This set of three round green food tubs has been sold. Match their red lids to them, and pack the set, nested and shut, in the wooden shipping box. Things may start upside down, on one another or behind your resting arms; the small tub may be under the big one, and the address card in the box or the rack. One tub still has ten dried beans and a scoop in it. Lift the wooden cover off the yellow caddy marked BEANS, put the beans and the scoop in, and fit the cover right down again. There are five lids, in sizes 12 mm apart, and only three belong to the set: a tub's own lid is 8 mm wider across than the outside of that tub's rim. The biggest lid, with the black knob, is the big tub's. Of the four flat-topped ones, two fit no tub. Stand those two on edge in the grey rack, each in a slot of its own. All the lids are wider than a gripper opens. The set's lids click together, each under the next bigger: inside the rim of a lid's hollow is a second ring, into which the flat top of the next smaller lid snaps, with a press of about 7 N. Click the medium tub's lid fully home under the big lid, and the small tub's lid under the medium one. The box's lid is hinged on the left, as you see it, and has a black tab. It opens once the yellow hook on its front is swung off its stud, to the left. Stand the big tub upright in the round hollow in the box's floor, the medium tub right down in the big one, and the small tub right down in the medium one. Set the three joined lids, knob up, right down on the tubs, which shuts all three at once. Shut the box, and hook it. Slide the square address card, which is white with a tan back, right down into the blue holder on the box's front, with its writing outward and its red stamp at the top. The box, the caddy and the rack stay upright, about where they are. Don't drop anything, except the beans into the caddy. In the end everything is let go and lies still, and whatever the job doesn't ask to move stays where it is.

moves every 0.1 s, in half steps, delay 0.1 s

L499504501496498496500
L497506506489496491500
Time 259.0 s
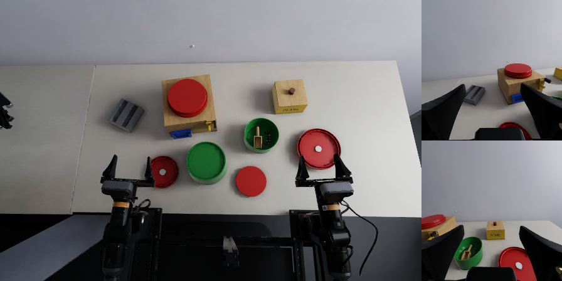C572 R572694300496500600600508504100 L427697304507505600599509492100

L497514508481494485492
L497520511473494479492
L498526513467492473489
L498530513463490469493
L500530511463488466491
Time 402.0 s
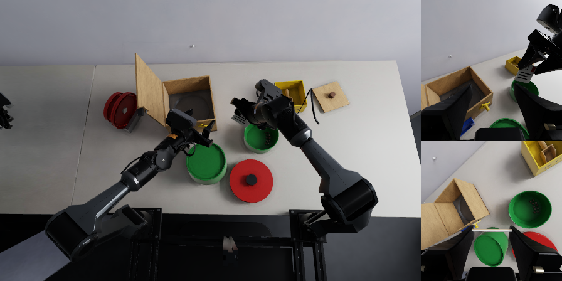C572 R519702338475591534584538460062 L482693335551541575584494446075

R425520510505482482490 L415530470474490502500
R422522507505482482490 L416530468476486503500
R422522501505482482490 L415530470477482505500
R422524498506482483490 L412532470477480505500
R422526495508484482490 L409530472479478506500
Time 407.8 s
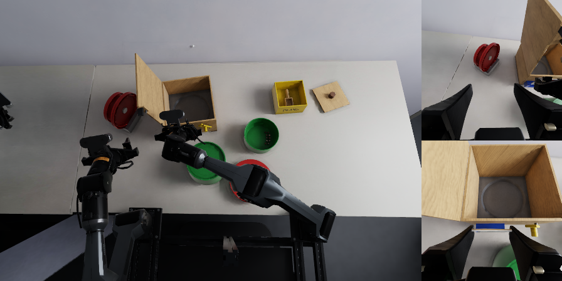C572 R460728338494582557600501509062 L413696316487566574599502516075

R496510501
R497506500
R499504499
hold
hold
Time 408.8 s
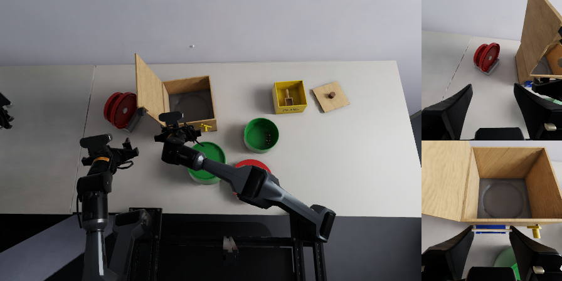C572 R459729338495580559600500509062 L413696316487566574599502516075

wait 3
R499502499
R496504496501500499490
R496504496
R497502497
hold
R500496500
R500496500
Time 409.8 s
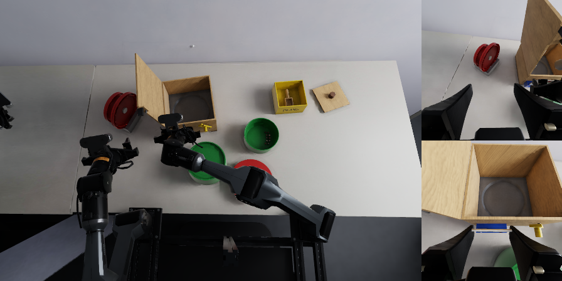C572 R459730337495580560600499510062 L413696316487566574599502516075

R500496500
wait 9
R501502501
R501504501
R501506501
R501508501
R501510501
R501514501
R501518501
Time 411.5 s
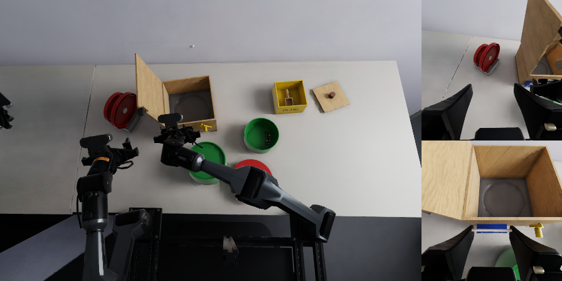C572 R459730337495580560600499509062 L413696316487566574599502516075

R501522501
R500524500
R500528500
R500528500
R500528500
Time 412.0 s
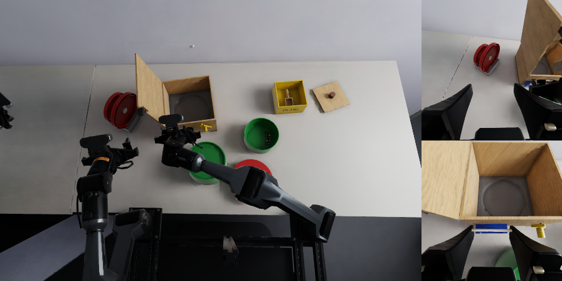C572 R459732338495580560600499509063 L413696316487566574599502516075

R500528500
R500528500
R500528500
R499528499
R500528497
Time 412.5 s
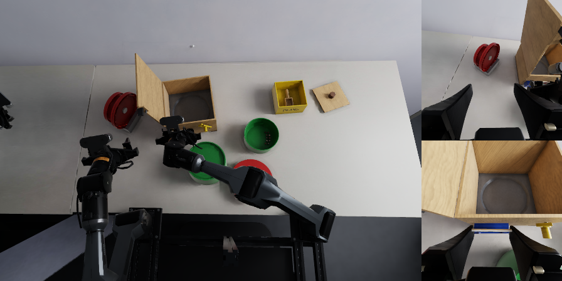C572 R459736338495580560600499509063 L413696316487566574599502516075

R503526497497498497490
R504524496
R504518496
R504516496
R506514497
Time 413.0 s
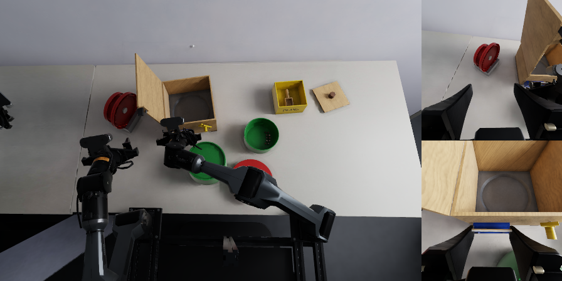C572 R459738337495580560600499509063 L413696316487566574599502516075

R504514496
R504514496
R503512497
R503512497
R503512497
R503510497
R503510497
R503510497
R503510497
R501498501500500500514
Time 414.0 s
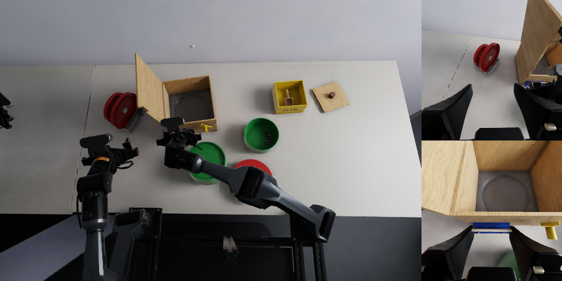C572 R459738337495579560600499509062 L413696316487566574599502516075

R500488506504500502514
R500490506504500502511
R494480508504500504500
R491476508504500504500
R491476508505498506500
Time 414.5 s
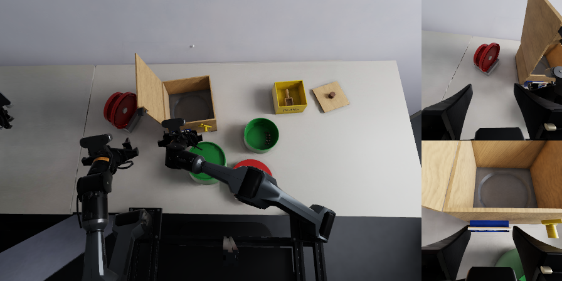C572 R460740337496580560600498510075 L413696316487566574599502516075

R491476508505500506500
R491476508505500506500
R491476508504498504500
R493478507504500504500
R493480507
R496486504
R499490501
R500494500
R500496500
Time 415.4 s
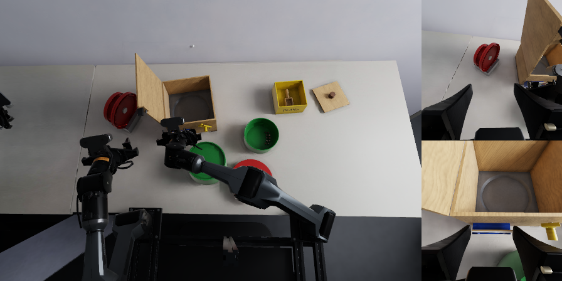C572 R459738338495579561600499510075 L413696316487566574599502516075

R500496500
R500496500
R500496500
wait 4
R502484493
R503468486
R514448476500498500494
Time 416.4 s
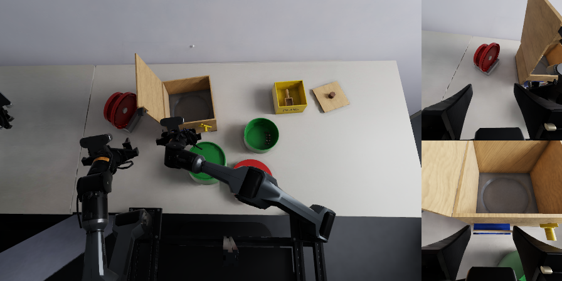C572 R459736338494579561600500510075 L413696316487566574599502516075

R524436464496496498494
R547452457493494495480
R565470456490492495483
R564490463490492495492
R560500461490490495483
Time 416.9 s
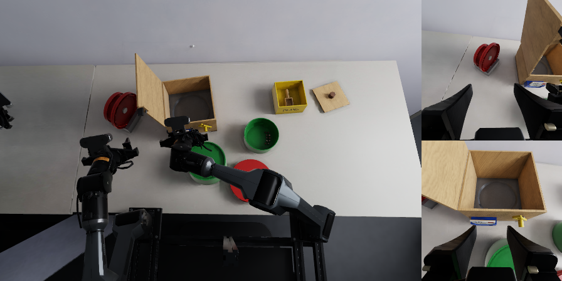C572 R468723330493580560599499512053 L413696316487566574599502516075

R565502462490490498483
R569502463490490498492
R571506462490492498490
R572510460490492498490
R571514459490494498495
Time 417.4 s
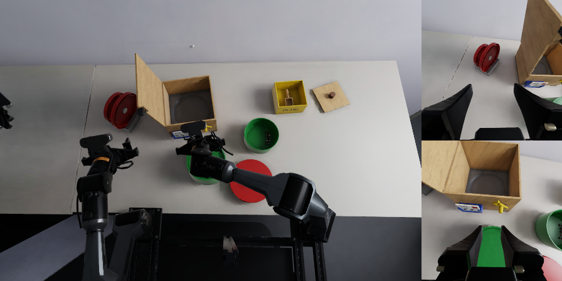C572 R483721322491583555598499518028 L413696316487566574599502516075

R568516459492494500500
R561518463492494500500
R552520468492496500500
R544518473493496501500
R532516479494496500500
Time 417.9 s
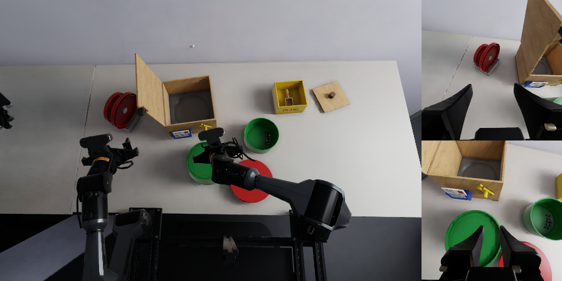C572 R494721316490585552598499521027 L413696316487566574599502516075

R525522485
R519526488
R517528489
R514526492
R514524495
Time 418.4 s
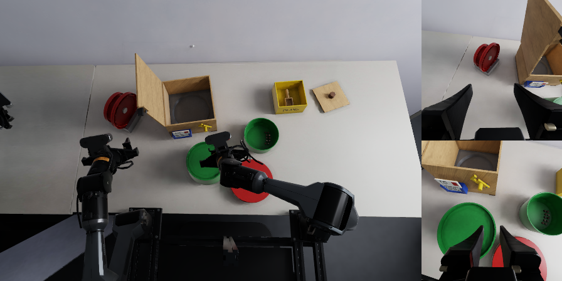C572 R498724313489586550597499523027 L413696316487566574599502516075

R514522495497500500500
R514522495
R512518495
R509516498
R504512499
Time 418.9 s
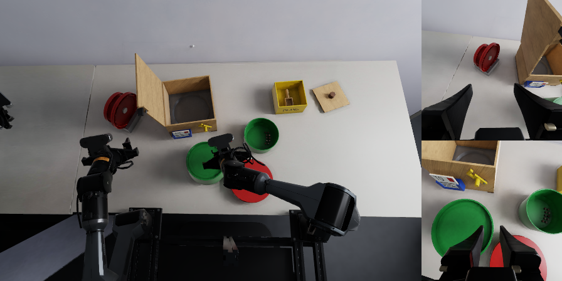C572 R500726312489586550597500523027 L413696316487566574599502516075

R504510499
R504510499
R504510499
R504510499
R504508499
R503504500
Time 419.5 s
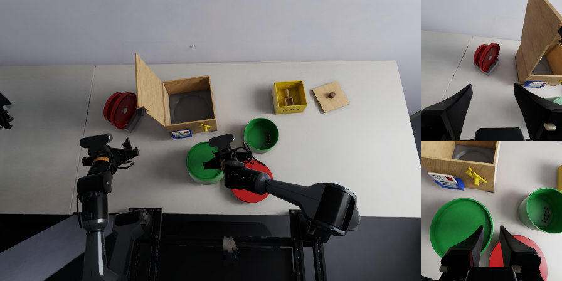C572 R501727312489586549597500523027 L413696316487566574599502516075

hold
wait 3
R500514500
R500526503497500500500
R500534503
R501538504
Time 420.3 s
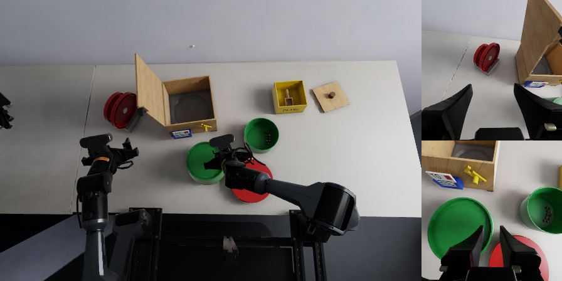C572 R501729312488586549597500523027 L413696316487566574599502516075

R500534503
R500528503
R500524503
R501524501
R501524501
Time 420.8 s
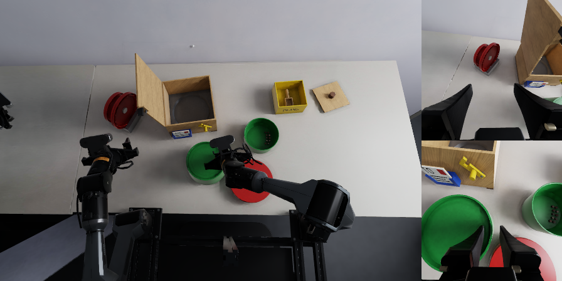C572 R501734313488587549597501523027 L413696316487566574599502516075

R501524501
R501520501
R501514501
R501508499
R501506499
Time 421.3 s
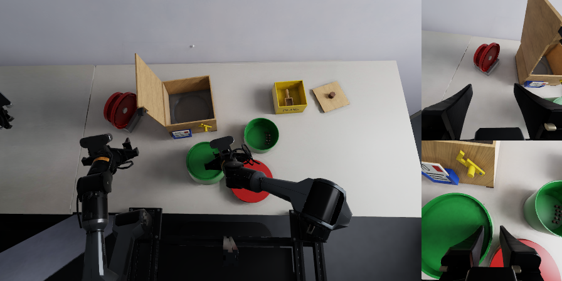C572 R501737313488587549597501523027 L413696316487566574599502516075

R501508499
R501508499
R501506499
hold
hold
hold
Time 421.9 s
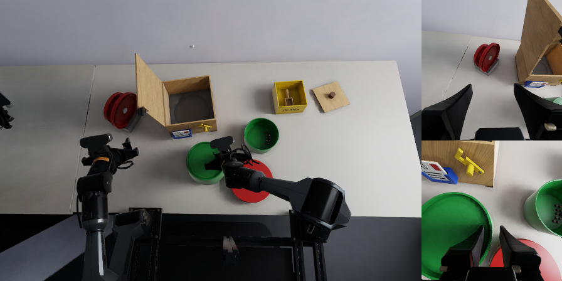C572 R501737313489587548597500523027 L413696316487566574599502516075

R500500500500498497473
R500500500501498499473
R500500500501500499489
hold
hold
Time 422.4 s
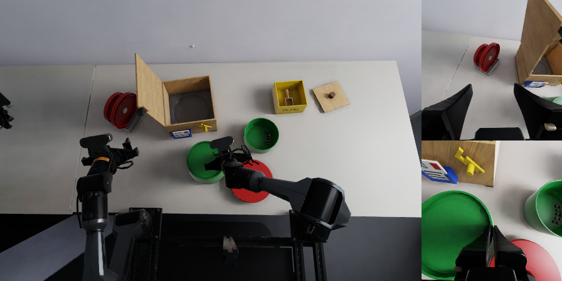C572 R501738313489587549597500523005 L413696316487566574599502516075

hold
R499478501
R499456501
R499428501
R494404503 L501500501
R489398502502498509497
R496402496495506518497 L515500505499498487495
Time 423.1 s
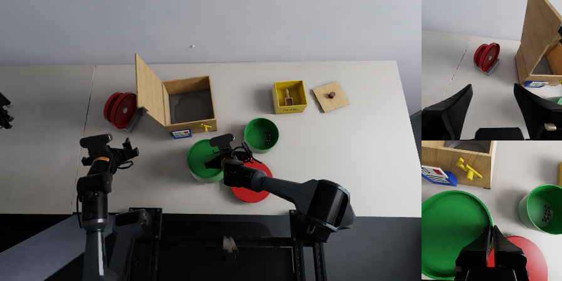C572 R502730313492587548597496522005 L413696316487566574599502516075

R506408486486512526497 L528500507497498476495
R511426479477518532497 L545498510493498466491
R514444476473520536497 L556502511490500460493
R510458472472520537497 L562500511488500457490
R507464469473520539497 L565498511488500454493
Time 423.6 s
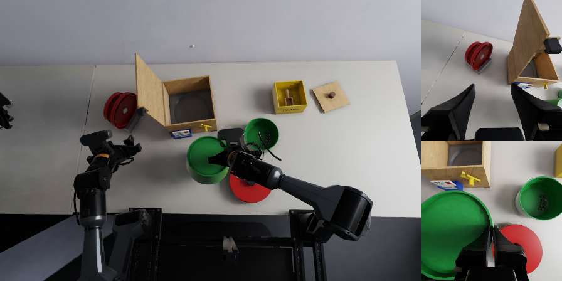C572 R505719309485592537599513510005 L419694317497568573597485518063

R504466466473520539497 L569494513488502454490
R499466466474522540497 L570492511488504454493
R493460469476522544497 L573488511486506456490
R488456473477520546497 L575484510486506456493
R484450477480520546497 L575478510486506456490
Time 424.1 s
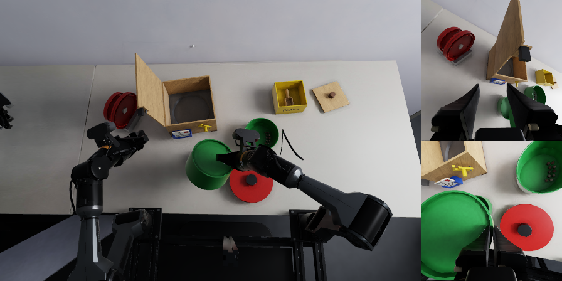C572 R509716301468593519593535486005 L433691320522570568587455518045

R481448482483520546497 L573476509488508454493
R479444486485522549497 L573472509489508456490
R481440491487524550497 L573468509489510456492
R480434496489524551497 L570464509489510456490
R482432501491524549497 L572460507489512456493
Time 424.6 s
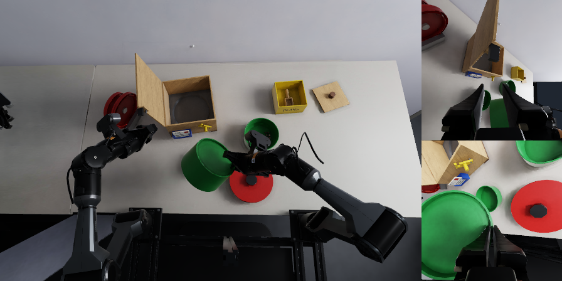C572 R507711296447584511577553464005 L447684323545563563571432518028

R483428508494526549497 L571456506489514456495
R485426511494526549497 L571452506489514456500
R488424516497528549497 L569444504491514454500
R492422518498528548497 L568442503491516454500
R498422524500530547497 L567436498492518456500
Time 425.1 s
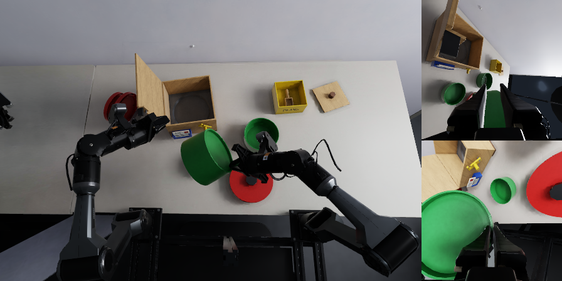C572 R506702296428568515551566446005 L460674326567549556549414517024

R502424526501530545497 L567434496493518454500
R502438523504522534497 L550452495494514467500
R505440523506520533497 L549452491494516467500
R509438524506522533497 L551444488494518464500
R509442522506520530497 L546454488494516470500
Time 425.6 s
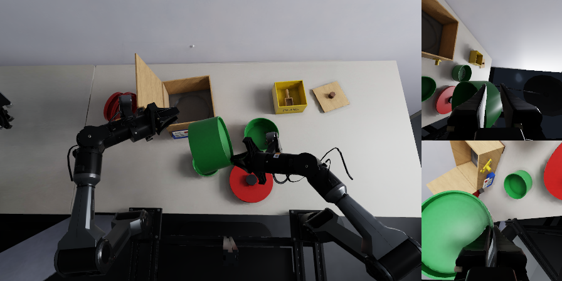C572 R507695299419554524529572437005 L469663326580533549530406515024

R509442522507520529497 L543454485493518471500
R511444520507518526497 L540458485494518473500
R513446520506518524497 L539462483493518474500
R511452517508514520497 L533470486494514479500
R508458514508510517497 L530480488494512484500
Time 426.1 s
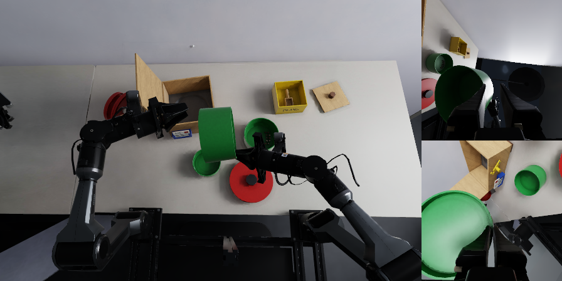C572 R509689302416542534509573433005 L477653323590518540512402515024

R507462510509508513497 L530486491495510488500
R505464509509506513497 L527490494496508490500
R504464507509506510497 L524492497496506493500
R504464507509506510497 L521492499496504493500
R505464506509506510497 L520494501496504493500
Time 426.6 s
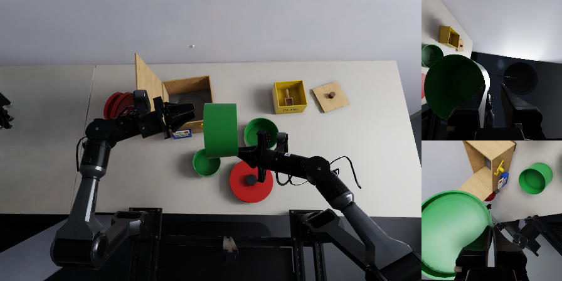C572 R510688303415539537504573432005 L482651321593513535508402516024

R505466506509506510497 L518494502496504493500
R504466507508504509497 L517496504497502494500
R503468506510504507497 L511498503
R503468506510504507497 L507500505
R503468506510504507497 L504502504
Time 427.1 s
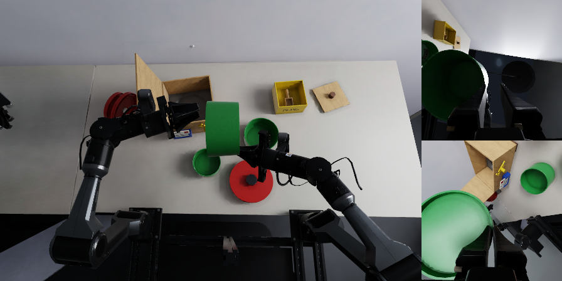C572 R510687304415537538502573432005 L484650321594511533506402517024

R501470504510502507497 L504502504
R500476503508500506497 L504502504
R500482503506500503497 L503502503
R501488501
R501492501
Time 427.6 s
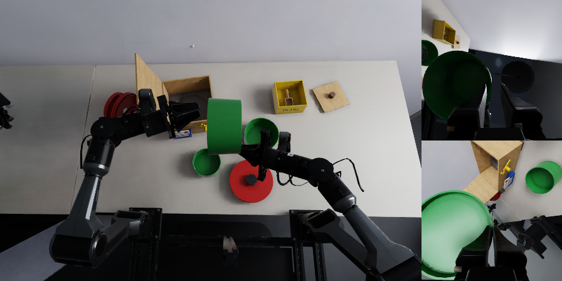C572 R510684304415534541499576435005 L485650321594510533505402517024

R501494501
R500498500
hold
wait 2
L513502502499502499500
L524502505499504499500
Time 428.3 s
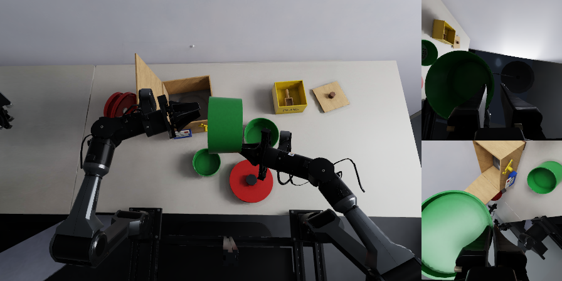C572 R511683305415533541498576435005 L485650321594510533505402518024

L532502506
L530498505
L525496504
L520494504
L518496502
